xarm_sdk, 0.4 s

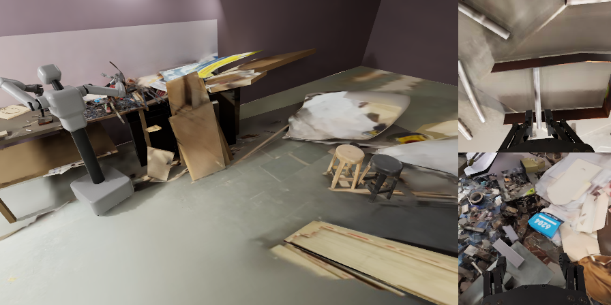R 359 -543 144, 72 40 -57, 48 -88 -1, 72. L 401 116 49, 7 20 -98, -94 34 0, 17. Camera -2399 723 1097, 49 -66 -57, -80 -60 0
right.set_servo_cartesian([359.0, -542.8, 144.1, -178.7, -55.6, 27.7])
right.set_gripper_position(850)
left.set_servo_cartesian([401.1, 115.7, 49.3, 180.0, 12.4, -109.7])
left.set_gripper_position(204)

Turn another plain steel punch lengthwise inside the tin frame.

left.set_servo_cartesian([399.5, 113.6, 29.0, 179.5, 12.7, -109.9])
left.set_gripper_position(214)
